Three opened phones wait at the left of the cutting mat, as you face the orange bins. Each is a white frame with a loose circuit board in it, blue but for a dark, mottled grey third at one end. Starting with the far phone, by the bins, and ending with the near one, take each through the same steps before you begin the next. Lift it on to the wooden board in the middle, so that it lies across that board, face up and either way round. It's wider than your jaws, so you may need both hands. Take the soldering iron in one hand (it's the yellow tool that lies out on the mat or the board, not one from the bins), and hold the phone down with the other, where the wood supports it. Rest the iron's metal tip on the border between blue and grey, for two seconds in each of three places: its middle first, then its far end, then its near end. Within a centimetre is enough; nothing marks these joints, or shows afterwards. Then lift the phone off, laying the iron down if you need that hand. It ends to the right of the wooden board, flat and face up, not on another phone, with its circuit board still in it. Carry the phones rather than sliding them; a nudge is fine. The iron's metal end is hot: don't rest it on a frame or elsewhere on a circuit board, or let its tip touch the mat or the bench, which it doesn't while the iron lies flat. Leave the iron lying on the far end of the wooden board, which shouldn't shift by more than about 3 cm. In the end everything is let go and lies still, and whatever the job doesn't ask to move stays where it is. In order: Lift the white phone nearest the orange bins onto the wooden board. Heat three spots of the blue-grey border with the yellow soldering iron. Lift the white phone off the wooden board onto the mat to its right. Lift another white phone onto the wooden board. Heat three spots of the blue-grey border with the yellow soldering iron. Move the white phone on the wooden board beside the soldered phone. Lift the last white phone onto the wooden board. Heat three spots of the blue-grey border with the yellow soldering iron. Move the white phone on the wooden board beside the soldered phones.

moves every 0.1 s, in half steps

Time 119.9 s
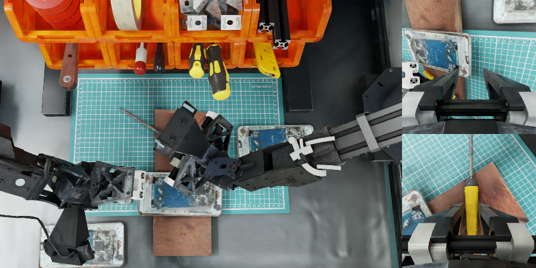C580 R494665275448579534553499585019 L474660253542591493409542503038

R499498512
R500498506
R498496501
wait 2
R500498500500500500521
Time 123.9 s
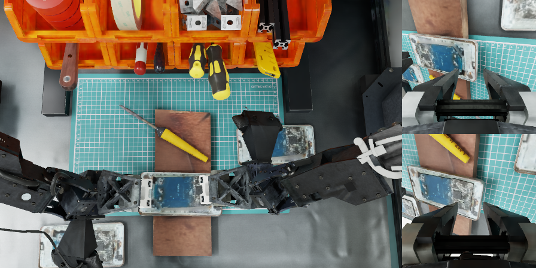C580 R515660251459591498591541506038 L477660251542591496409542503038

R505500491
R505502491
R504500493
R503500497
hold
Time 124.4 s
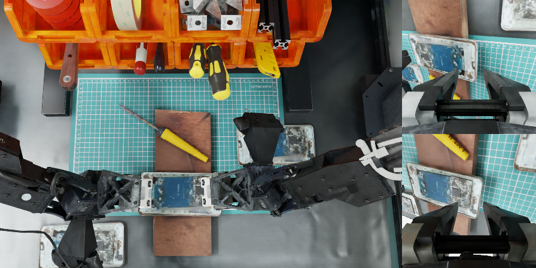C580 R516660250459591497591541506038 L477660251542591496409542503038

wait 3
R501508496500498500500 L502510499500496500500
R501518496501496498500 L505516495
R502524494 L507520496501496498500
R504530495501496498500 L507520496
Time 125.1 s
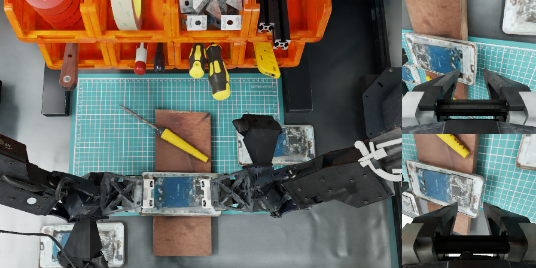C580 R516661249458591496590542507038 L478662251542591498409542500038

R501528498 L507514496
R498524499 L509510498
R493518502 L513504499
R487512503 L515500500
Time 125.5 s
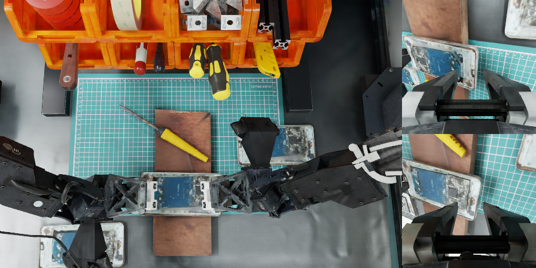C580 R516664248459591495590542509038 L479664250542591498409542501038

R482508503 L516498500
R481504503 L518496503
R480504505 L515498506
R482506505 L514496508
